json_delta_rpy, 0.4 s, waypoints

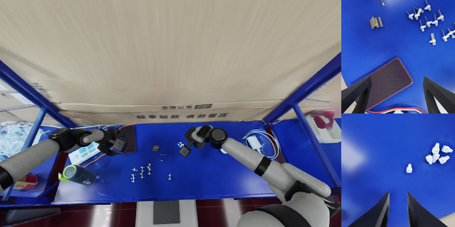R 403 -159 49, 5 -4 -100, 68 73 1, 22. L 371 188 125, -4 -46 -88, -89 41 -18, 65. Camera 139 -16 800, 51 -3 -86, -3 -100 1

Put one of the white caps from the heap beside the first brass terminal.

{"right": {"position": {"x": -1.7, "y": 19.3, "z": -14.2}, "rotation": {"roll": 2.0, "pitch": 2.9, "yaw": -5.2}, "grip": 0.25}, "left": {"position": {"x": 0.3, "y": -0.1, "z": 0.0}, "grip": 0.74}}
